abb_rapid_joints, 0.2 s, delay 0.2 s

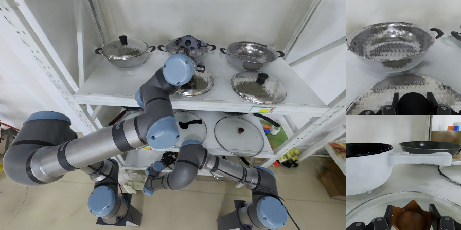R joints -13 -165 -72 -100 38 160, 453 32 59, 65 -73 -23, -75 -67 1, 52. L joints 15 -98 81 -112 -36 -44, 470 5 908, 88 -15 -46, -17 -99 0, 42. Camera -121 45 1239, 66 4 -75, 6 -100 0
T_ROB_R: MoveAbsJ [-12.9,-165.0,-71.9,-100.3,37.5,160.5], vmax, fine, tool0;
T_ROB_R: g_MoveTo 52.4;
T_ROB_L: MoveAbsJ [15.2,-97.6,80.6,-112.4,-36.3,-44.3], vmax, fine, tool0;
T_ROB_L: g_MoveTo 41.7;

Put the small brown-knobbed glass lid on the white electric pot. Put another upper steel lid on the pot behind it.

T_ROB_R: MoveAbsJ [-11.7,-182.1,-25.5,-140.7,50.2,173.8], vmax, fine, tool0;
T_ROB_R: g_MoveTo 11.7;
T_ROB_L: MoveAbsJ [12.2,-95.3,65.7,-97.0,-34.3,-48.3], vmax, fine, tool0;
T_ROB_L: g_MoveTo 1.3;
